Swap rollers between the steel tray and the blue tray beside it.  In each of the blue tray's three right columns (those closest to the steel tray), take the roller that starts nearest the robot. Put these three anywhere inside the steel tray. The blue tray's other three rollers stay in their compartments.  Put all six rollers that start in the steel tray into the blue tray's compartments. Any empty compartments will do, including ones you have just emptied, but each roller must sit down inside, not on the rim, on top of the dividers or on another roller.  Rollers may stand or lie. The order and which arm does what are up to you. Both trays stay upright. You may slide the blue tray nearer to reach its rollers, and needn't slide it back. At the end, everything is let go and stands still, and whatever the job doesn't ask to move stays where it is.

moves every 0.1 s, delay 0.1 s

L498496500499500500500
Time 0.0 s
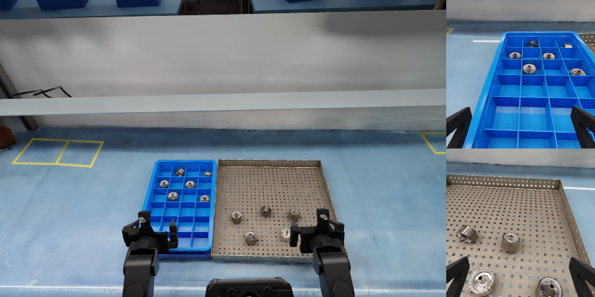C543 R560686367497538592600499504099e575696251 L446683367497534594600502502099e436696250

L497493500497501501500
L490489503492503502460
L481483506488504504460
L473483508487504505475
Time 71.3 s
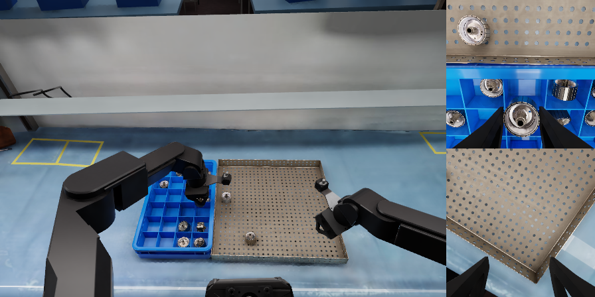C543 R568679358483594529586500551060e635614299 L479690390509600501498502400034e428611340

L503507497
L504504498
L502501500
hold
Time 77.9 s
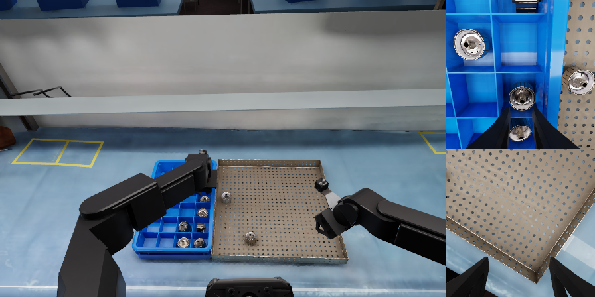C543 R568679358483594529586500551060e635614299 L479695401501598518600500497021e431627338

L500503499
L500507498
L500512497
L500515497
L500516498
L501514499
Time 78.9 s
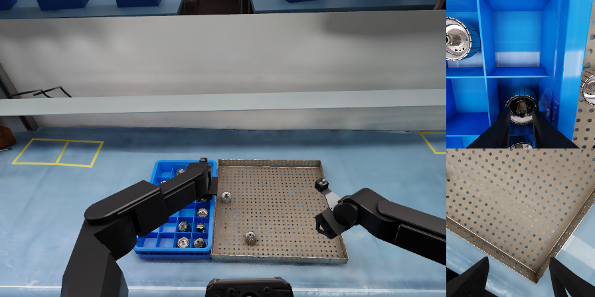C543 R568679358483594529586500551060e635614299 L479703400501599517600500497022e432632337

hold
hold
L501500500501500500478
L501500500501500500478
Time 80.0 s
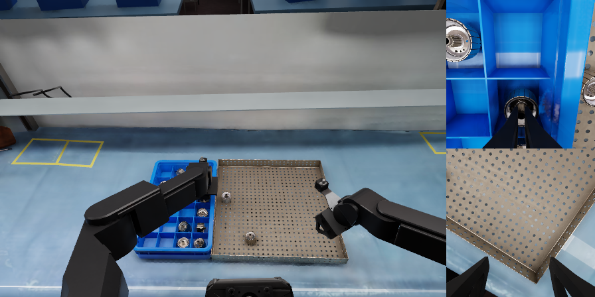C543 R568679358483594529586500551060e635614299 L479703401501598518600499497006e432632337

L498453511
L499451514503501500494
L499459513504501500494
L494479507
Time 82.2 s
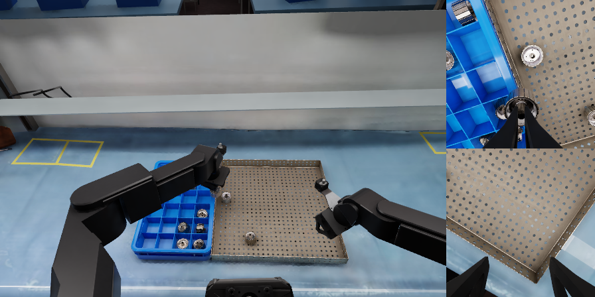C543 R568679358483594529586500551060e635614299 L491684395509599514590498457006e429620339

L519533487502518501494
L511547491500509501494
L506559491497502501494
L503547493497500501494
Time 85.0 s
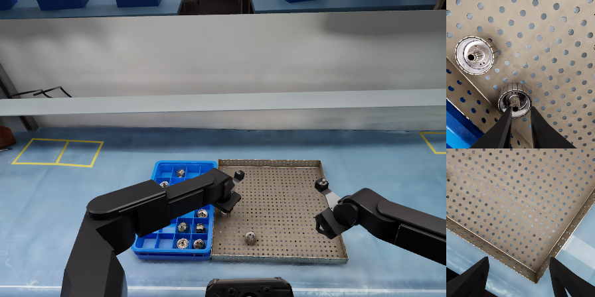C543 R568679358483594529586500551060e635614299 L498700387510599511577499436019e434628339

L509466495503524500535
L510486486501530502521
L510495482501535504500
L510493485502534504500
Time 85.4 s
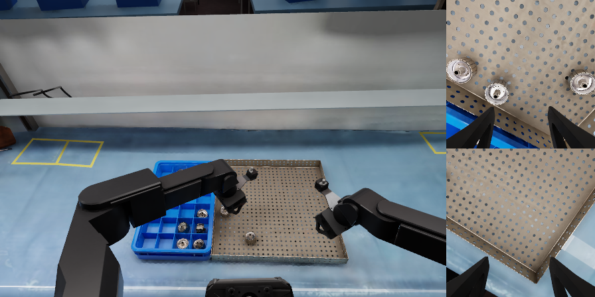C543 R568679358483594529586500551060e635614299 L504692382514599506547499412053e433621340

L513490487502534503500
L517490487502534503500
L516492488502534503500
L515493488502534503500
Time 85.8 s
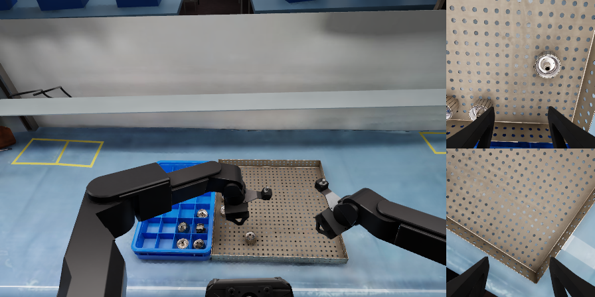C543 R568679358483594529586500551060e635614299 L509691372513599499495500400053e438617342

L514493489502533503500e525492504
L513493491502529502500e522496503
L515493492501524500500
L509501496501514501500
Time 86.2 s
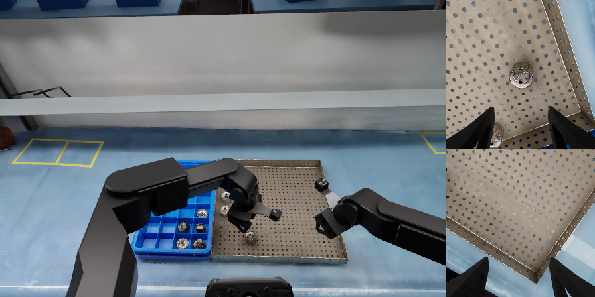C543 R568679358483594529586500551060e635614299 L514691366508600495449499414053e447615343

L507506500501505500500
L502512503
L501518499
L502514497
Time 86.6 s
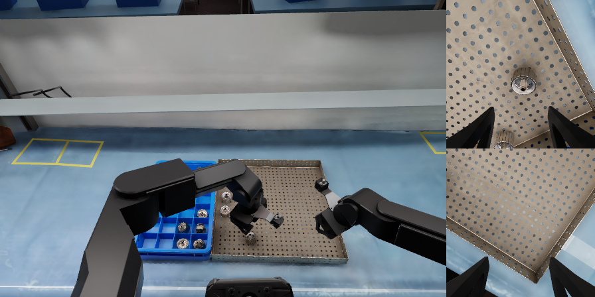C543 R568679358483594529586500551060e635614299 L516694366507600496441501419053e451617343

L503506498
L503499501
L502498501
L502498500
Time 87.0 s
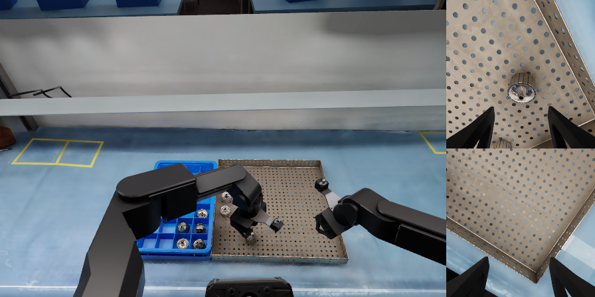C543 R568679358483594529586500551060e635614299 L516698366507600495441500419053e451619343

L502498500
L502498500
L502498500
hold
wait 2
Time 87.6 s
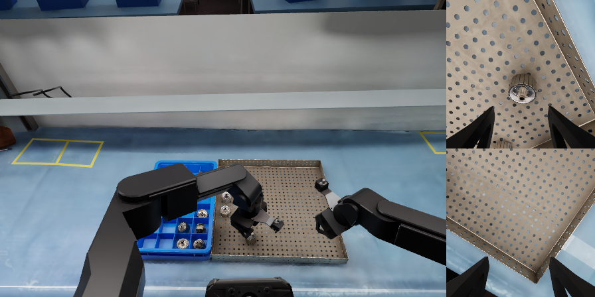C543 R568679358483594529586500551060e635614299 L516697365507600495441500419053e451620343

hold
L501507499
L502514497
L502524495
L502530493
L501523495
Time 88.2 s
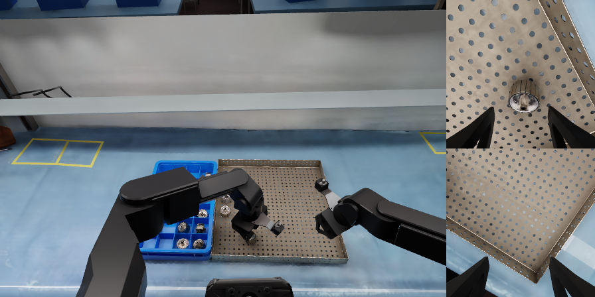C543 R568679358483594529586500551060e635614299 L517701365507600496441501419053e452622343

L500514498
L499506501
L499504500
L499504498
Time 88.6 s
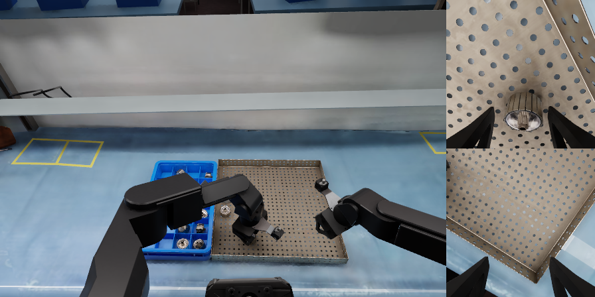C543 R568679358483594529586500551060e635614299 L518707365507600495441501419053e454626342

L499503498
L499503498499500500460
L499504498499500500460
L499503499500500500461
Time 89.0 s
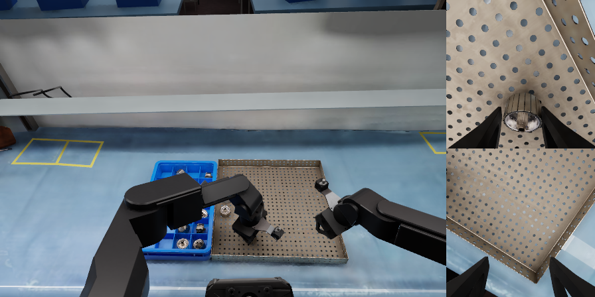C543 R568679358483594529586500551060e635614299 L518707365508600495441500419037e454626342

L499503499500500501465
L499503498500500501465
L500503498500500500465
L500498498
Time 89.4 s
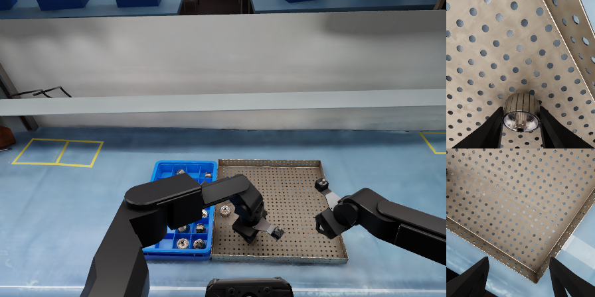C543 R568679358483594529586500551060e635614299 L518707365508600495441501419035e454626342

L499493498
L498479499
L500465500
L498465506
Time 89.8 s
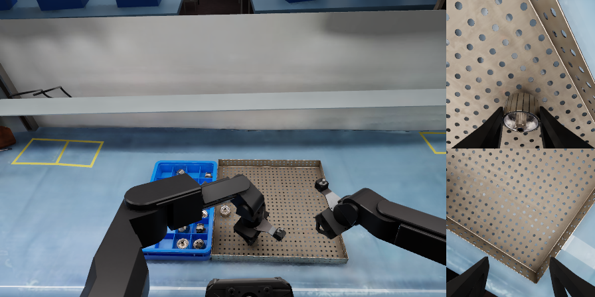C543 R568679358483594529586500551060e635614299 L519705362507599492442498419035e454625342

L495469514504500500490
L494481510
L495488507
L495489507
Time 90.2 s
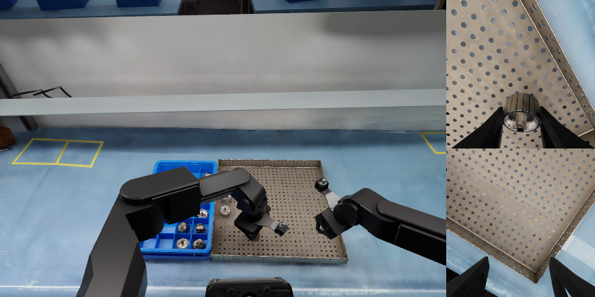C543 R568679358483594529586500551060e635614299 L519699362508599493441499419035e452621343

L495489508
L495489508
L495489508
L496491507
L498495503
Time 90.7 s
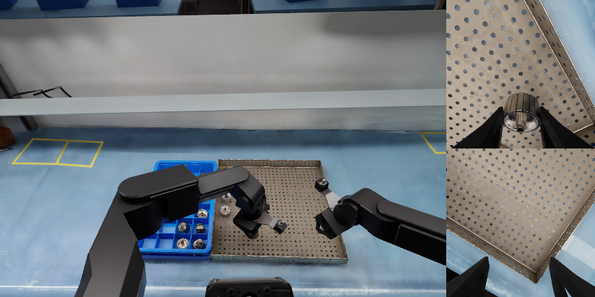C543 R568679358483594529586500551060e635614299 L518697364507600495441500419035e452620343

hold
hold
hold
hold
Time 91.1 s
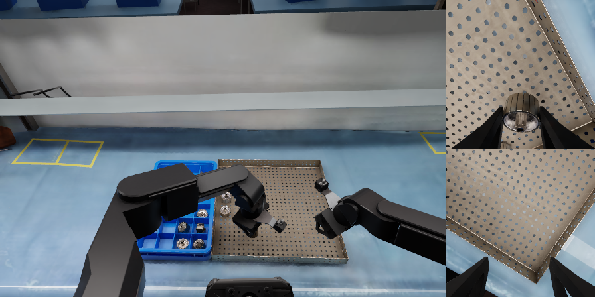C543 R568679358483594529586500551060e635614299 L518696364507600495441500419035e451619343

L496494503500499500490
L492489504500498500490
L475476514501492500490
L461467520500487500490
L444476530502484501490
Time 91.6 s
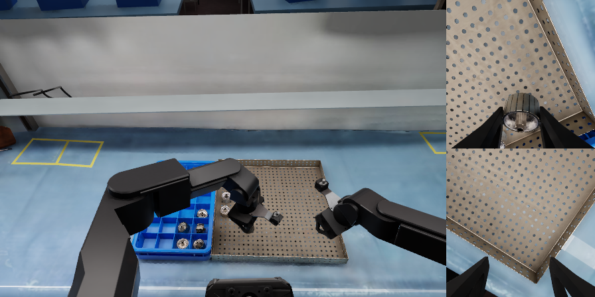C543 R568679358483594529586500551060e635614299 L512690366509599494448499415035e445615343

L440489532502482501490
L440500527500482501490
L442501527499481500490
L442501530500480500490e468505489
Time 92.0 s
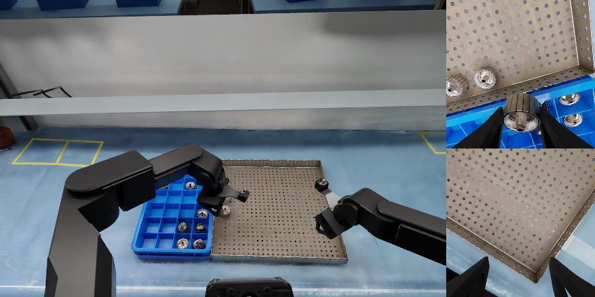C543 R568679358483594529586500551060e635614299 L489685377509600497469500405035e428610340

L439500533501480500490e471505489
L454504525500483498490
L465511516499488500490
L485517507499494500490
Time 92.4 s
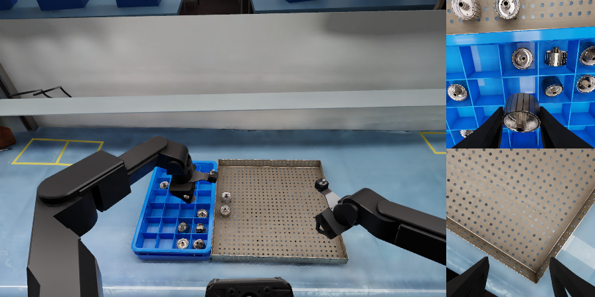C543 R568679358483594529586500551060e635614299 L468683388509600501493501400035e418609336

L495523502499497500490
L500527497
L502526497
L503519497
